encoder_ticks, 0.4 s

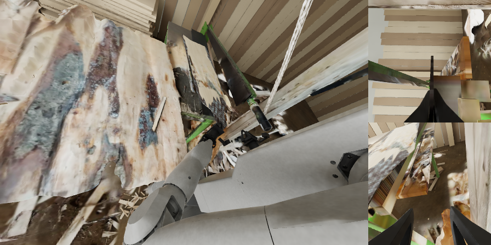R joints 54 -39 18 124 -30 33 -44, 239 -285 340, 94 -26 -23, -32 -91 -28, 40. L joints 7 33 -68 -99 -70 2 -18, 337 -144 325, 46 -89 -1, -1 0 -100, 3. Camera 158 461 885, 34 -51 -79, -37 -85 38
2662,1608,2257,3453,1702,2423,1549,40,2133,2424,1273,918,1255,2070,1845,3

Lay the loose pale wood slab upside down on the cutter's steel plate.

2662,1608,2257,3453,1702,2423,1549,40,2133,2425,1273,918,1253,2071,1849,36
